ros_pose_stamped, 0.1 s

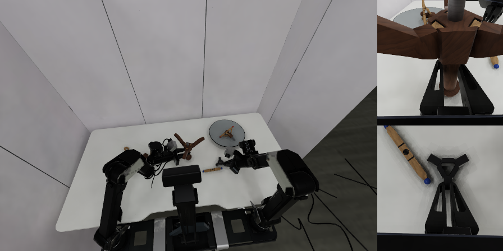R 268 -232 21, 37 54 -75, 83 -56 1, 10. L 337 -29 73, 23 -96 -17, -97 -23 -1, 22. Camera -122 -13 809, 66 -4 -75, -10 -99 -3
right_pose: {position: {x: 0.2683, y: -0.2322, z: 0.0208}, orientation: {x: -0.825, y: -0.442, z: -0.312, w: 0.162}}
right_gripper: {position: 0.0103}
left_pose: {position: {x: 0.3372, y: -0.0290, z: 0.0733}, orientation: {x: 0.597, y: -0.477, z: 0.507, w: 0.398}}
left_gripper: {position: 0.0217}

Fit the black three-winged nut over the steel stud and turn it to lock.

right_pose: {position: {x: 0.2691, y: -0.2306, z: 0.0327}, orientation: {x: -0.827, y: -0.441, z: -0.308, w: 0.164}}
right_gripper: {position: 0.0000}
left_pose: {position: {x: 0.3370, y: -0.0291, z: 0.0733}, orientation: {x: 0.596, y: -0.478, z: 0.508, w: 0.398}}
left_gripper: {position: 0.0005}
